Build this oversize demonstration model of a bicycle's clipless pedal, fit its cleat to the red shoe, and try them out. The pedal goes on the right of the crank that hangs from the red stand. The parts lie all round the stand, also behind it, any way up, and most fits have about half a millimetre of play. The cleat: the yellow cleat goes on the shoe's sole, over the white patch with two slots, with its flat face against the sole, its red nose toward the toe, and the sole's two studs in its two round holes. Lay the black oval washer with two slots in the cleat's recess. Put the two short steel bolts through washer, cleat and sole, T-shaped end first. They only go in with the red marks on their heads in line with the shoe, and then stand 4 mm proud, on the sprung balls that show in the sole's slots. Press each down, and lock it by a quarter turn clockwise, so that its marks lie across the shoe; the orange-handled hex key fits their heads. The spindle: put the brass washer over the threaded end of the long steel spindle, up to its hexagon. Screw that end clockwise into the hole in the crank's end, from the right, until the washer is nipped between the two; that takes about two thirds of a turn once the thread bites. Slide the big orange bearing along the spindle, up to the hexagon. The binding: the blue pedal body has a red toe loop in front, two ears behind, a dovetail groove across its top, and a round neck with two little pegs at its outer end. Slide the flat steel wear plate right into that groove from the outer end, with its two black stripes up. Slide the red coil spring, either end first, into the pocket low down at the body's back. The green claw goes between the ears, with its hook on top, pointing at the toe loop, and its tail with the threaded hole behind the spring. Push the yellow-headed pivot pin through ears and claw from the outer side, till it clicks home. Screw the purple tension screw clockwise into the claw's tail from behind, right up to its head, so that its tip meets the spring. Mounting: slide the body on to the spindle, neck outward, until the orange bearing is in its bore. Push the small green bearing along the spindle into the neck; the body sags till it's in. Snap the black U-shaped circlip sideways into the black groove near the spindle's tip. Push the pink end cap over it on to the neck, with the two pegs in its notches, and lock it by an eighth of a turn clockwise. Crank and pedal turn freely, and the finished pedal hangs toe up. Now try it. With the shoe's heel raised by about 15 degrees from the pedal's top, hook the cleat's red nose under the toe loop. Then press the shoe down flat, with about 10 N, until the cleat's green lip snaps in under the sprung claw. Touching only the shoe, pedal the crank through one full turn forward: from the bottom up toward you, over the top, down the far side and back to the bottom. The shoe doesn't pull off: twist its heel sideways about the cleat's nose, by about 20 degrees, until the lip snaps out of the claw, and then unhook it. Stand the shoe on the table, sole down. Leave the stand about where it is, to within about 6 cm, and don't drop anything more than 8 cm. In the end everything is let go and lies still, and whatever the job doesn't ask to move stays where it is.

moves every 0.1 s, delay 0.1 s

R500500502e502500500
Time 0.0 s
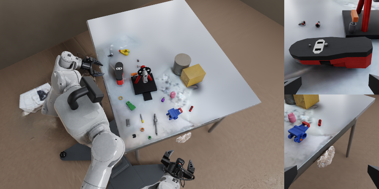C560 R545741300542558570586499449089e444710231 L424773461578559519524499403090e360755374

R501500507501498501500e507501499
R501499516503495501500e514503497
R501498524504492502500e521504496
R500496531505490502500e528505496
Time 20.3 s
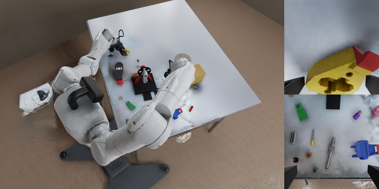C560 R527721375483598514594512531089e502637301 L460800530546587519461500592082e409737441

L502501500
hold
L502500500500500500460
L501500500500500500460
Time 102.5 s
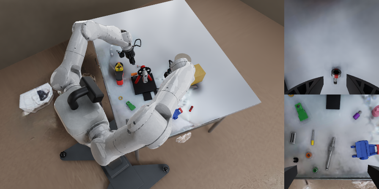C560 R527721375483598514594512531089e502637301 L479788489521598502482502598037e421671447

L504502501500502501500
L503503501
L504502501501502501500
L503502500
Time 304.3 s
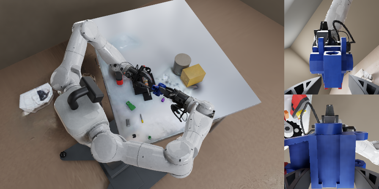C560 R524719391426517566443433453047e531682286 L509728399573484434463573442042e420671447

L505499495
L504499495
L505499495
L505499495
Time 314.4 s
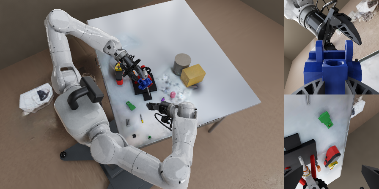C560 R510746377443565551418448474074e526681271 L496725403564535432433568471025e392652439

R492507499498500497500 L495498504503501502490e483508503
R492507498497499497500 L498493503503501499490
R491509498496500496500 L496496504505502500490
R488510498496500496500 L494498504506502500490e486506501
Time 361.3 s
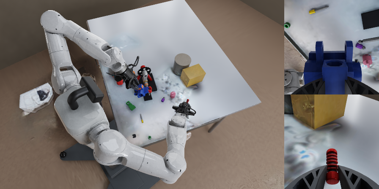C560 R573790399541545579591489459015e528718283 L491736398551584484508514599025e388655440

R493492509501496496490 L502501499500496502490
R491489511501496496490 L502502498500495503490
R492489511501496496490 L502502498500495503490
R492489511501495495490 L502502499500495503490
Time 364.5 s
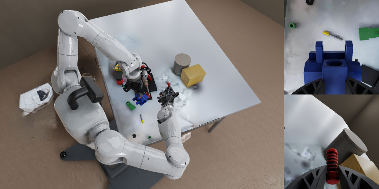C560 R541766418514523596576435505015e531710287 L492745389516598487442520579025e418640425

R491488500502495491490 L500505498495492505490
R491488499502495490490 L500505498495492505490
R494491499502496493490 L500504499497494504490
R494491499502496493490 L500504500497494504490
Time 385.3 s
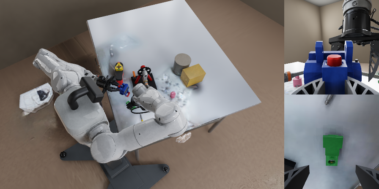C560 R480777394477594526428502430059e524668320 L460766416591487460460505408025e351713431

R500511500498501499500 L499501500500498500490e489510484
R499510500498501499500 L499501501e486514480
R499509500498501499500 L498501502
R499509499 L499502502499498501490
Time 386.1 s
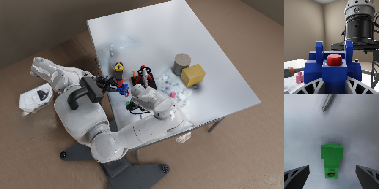C560 R480783394480596522427500432059e523671326 L459767416592488463463504407025e346719422

R499505500 Le494510484
R498505499 Le493513480
R499504500 L500499503
R499505500
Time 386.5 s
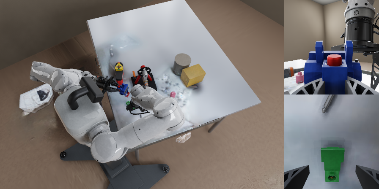C560 R480785394481596521426501432059e523671327 L459767416592488463463504407025e344723417

R499505500499500499500 Le496508487
R499504500 Le496511483
R499504500 L500499502
R499504500 L501499502
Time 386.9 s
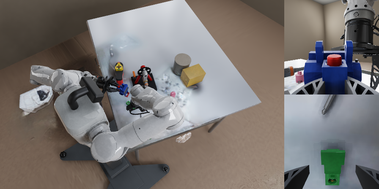C560 R480786394482596520426501432059e523672328 L459768416592488463463504407025e343726413

R499505499499501500500
R499505500 Le498507489
R499504500 Le498508486
R500504499499500499500 L501499502
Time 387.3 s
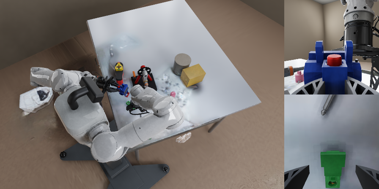C560 R480788394483596520426500433059e523673329 L459768416592488462463504407025e343727411

R499503499
R499502499
R499501500
hold
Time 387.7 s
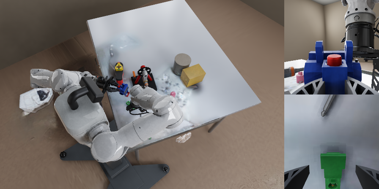C560 R480788394483597519426501433059e523673330 L459768417592488463463504407025e343728410

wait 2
R498505500
R498508501
R498506501
R498506501
R498507501
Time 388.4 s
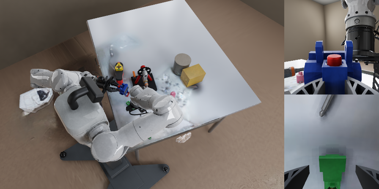C560 R480791394484597519426500433059e522675331 L459768417592488463463504407025e343728410

R498507501
R499507502501501501500
R499506502
R499506501
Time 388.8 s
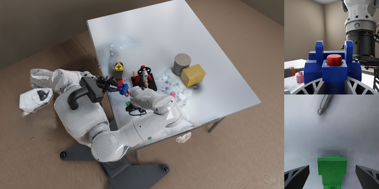C560 R479793395483597519425500433059e523677332 L459768417592488463463504407025e343728410

R499505501
R499503500
R500503501
R500503502
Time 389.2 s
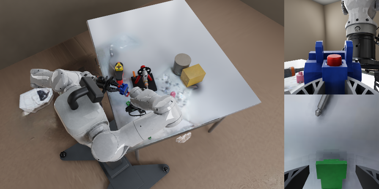C560 R479795395483597520425500434059e523678333 L459768417592488463463504407025e343728410

R499504501
R499504501
R499504501
R499503501
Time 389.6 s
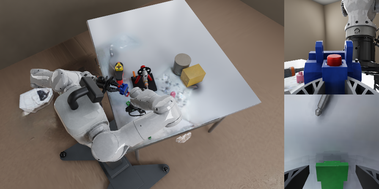C560 R479796395483597520425500434059e523679334 L459768417592488463463504407025e343728410

R499503501
R499504501
R499504501
R499504501
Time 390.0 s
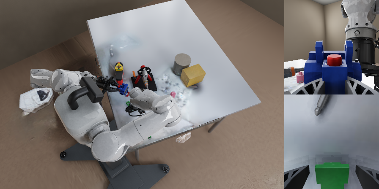C560 R478798396483597520425500434059e522680334 L459768417592488463463504407025e343728410

R499503501
R499503501
R500502501
hold
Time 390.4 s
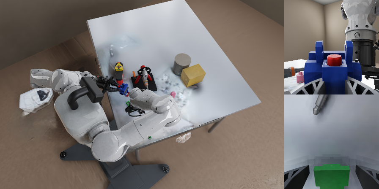C560 R478799396483597520425500434059e522681335 L459768417592488463463504407025e343728410

R500501500500500500460
R500500500500500500460
R500500500500500500460e498497503
R500500500500500500463
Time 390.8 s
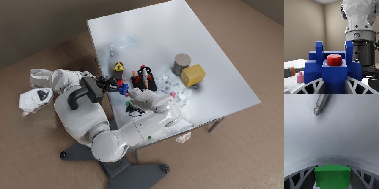C560 R478799396483597520425500434038e522681335 L459768417592488463463504407025e343728410

R500500500500499500463
R500500500500500500463
hold
hold
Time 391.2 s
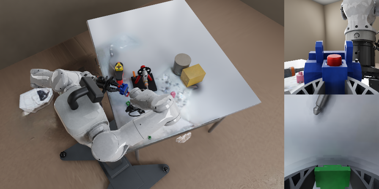C560 R478799396483597519425500434038e522680336 L459768417592488463463504407025e343728410

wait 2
R500496500
R500491500
R506480498498498500490
R511472496496497501490
R521463495493497501490
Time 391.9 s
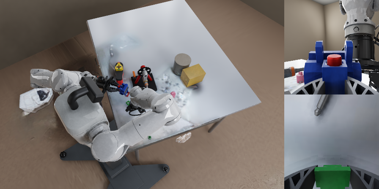C560 R479794395482597516426497432038e521676334 L459768417592488463463504407025e343728410

R527458492490496502490
R532454492491495501490e485461490
R531454489491495500490e482462492
R528458491494493498490
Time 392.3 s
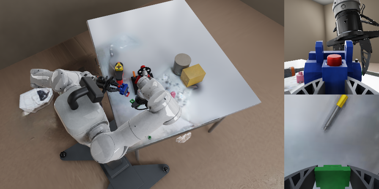C560 R488776390478597500432484429038e517663330 L459768417592488463463504407025e343728410

R524461493496491498490
R514466502501489498490
R508471512506488498490
R494468516507490499490
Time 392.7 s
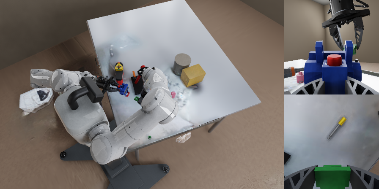C560 R496762388481598494442484420038e511653327 L459768417592488463463504407025e343728410

R486463520507492499490e481479497
R475465522505492498490e475479505
R469470521502493497490
R474484516502495498490
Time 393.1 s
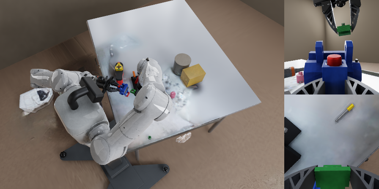C560 R489748396483599500452491413038e505646326 L459768417592488463463504407025e343728410

R484495512502497498490
R488500508501498499490
R487500509501497499490
R488500509501498499490e489497508
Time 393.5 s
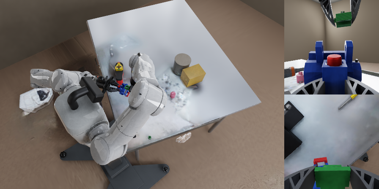C560 R482746401485599501456494410038e500644330 L459768417592488463463504407025e343728410

R487500509501498499490e488497508
R489499509502497498490
R492499506
R493500506
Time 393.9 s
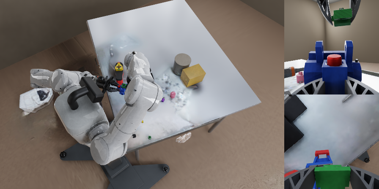C560 R477746404487599502459497409038e497644333 L459768417592488463463504407025e343728410

R492502507502499499490
R490503508
R490503505501498500490
R492502506
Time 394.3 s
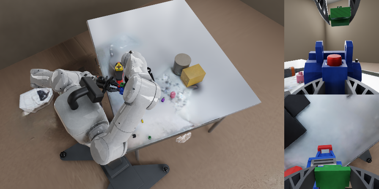C560 R474746406488599504460499409038e496644335 L459768417592488463463504407025e343728410

R493502506502499500490
R493502505
R493502503500499500490
R494502503501498500490
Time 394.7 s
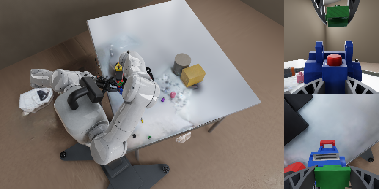C560 R471747409488599506461501408038e495645336 L459768417592488463463504407025e343728410

R495501504
R495501503e494499503
R496501503e494499503
R498500503501499499490
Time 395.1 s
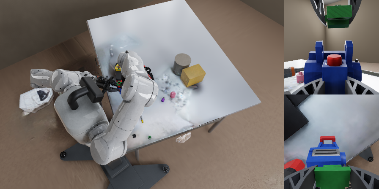C560 R469748410488599507462501407038e493645338 L459768417592488463463504407025e343728410

R498500503
R497500502
R496500502
R496500503
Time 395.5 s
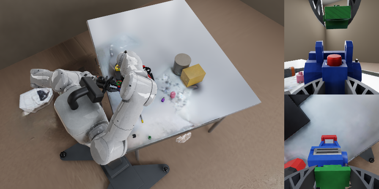C560 R469748411489599507463502407038e492645339 L459768417592488463463504407025e343728410

R497500503501499500490
R497501503
R497501502
R496501502501499500490
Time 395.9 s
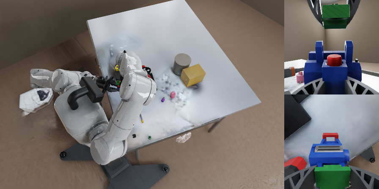C560 R468749412489599508464503407038e492645339 L459768417592488463463504407025e343728410

R497500503
R496501502
R497501501
R498500501
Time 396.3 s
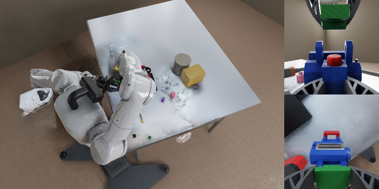C560 R467749412489599509464504407038e492645340 L459768417592488463463504407025e343728410

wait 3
R500501501501500501490
R500503500501500502490
R500503499501501502490
R501504499501501502490
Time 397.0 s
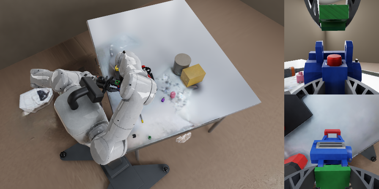C560 R466749413488599510464505407038e492646340 L459768417592488463463504407025e343728410

R501503499
R501502499500500502490
R500502500501500502490
R501503499501501502490
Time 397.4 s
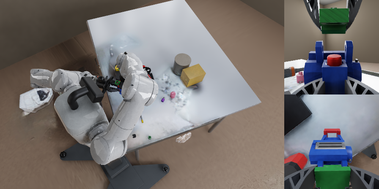C560 R466750413485598511463505407038e494646339 L459768417592488463463504407025e343728410

R501504499500500503490
R501503499
R501502500
R501502500
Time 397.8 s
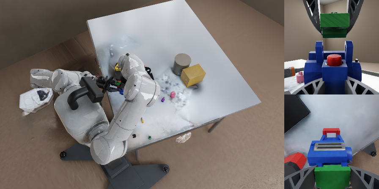C560 R466752413483598511463504407038e496647339 L459768417592488463463504407025e343728410

R501503500
R501503500
R501503500
R501503500
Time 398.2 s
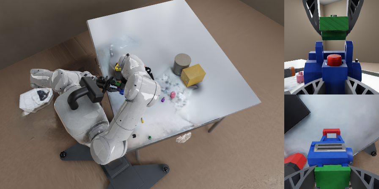C560 R466753413482598511463504407038e496648340 L459768417592488463463504407025e343728410

R501503499
R501503500
R501503500
R501504499
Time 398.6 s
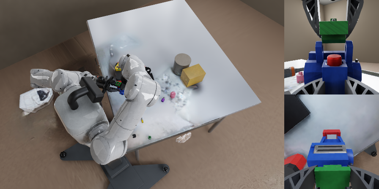C560 R467754413482598511463504407038e496648340 L459768417592488463463504407025e343728410

R501504500
R501504500
R500503499
R501503500
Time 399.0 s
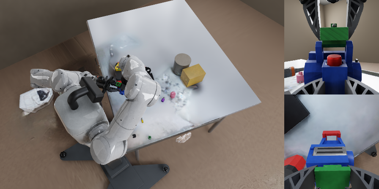C560 R467755413482598511463504407038e496649340 L459768417592488463463504407025e343728410

R501504500
R501504500
R500502500
R501502500
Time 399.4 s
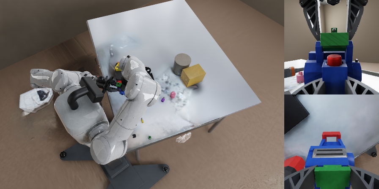C560 R467756413482598511463504407038e497649341 L459768417592488463463504407025e343728410

R501503500
R501503499
R500503500
R500503500
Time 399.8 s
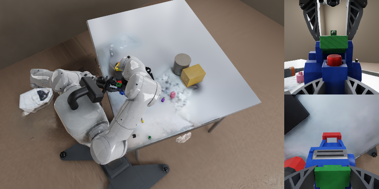C560 R467757413482598511463504407038e497650341 L459768417592488463463504407025e343728410

R501503499
R501502499
R501502500
R501502500
R501502499
R500500500
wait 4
R500500500500500500514
R500500500500500500508
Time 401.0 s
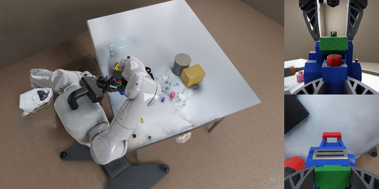C560 R467757413482598511463504407038e497650342 L459768417592488463463504407025e343728410

R500500499500500500506
L499502501
L499502501
hold
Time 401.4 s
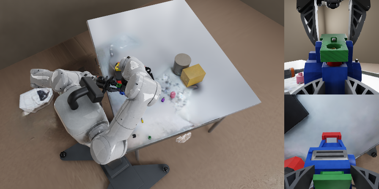C560 R467758413482598511463504407046e497650341 L459767417592487463463504407025e343728410

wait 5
R501496500
R502491499
R503482498
R504475497
R505472498
